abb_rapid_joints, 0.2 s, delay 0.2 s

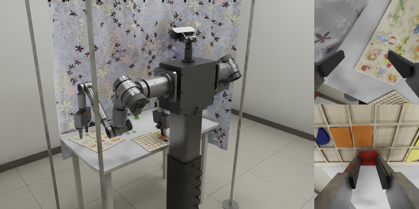R joints 142 -100 -146 -87 41 127 -16, 258 -57 25, -1 -11 -99, 100 -6 -1, 23. L joints -119 -101 92 -105 14 133 -38, 467 428 100, 3 2 -100, 65 -76 0, 80. Camera -1029 1088 868, 72 -61 -34, -64 -76 0
T_ROB_R: MoveAbsJ [141.7,-100.3,-145.9,-86.9,41.0,126.6,-16.1], vmax, fine, tool0;
T_ROB_R: g_MoveTo 23.2;
T_ROB_L: MoveAbsJ [-119.2,-101.3,92.1,-105.3,14.1,133.1,-37.9], vmax, fine, tool0;
T_ROB_L: g_MoveTo 80.0;

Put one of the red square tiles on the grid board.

T_ROB_R: MoveAbsJ [141.1,-99.6,-146.0,-88.3,41.1,126.2,-16.1], vmax, fine, tool0;
T_ROB_R: g_MoveTo 12.7;
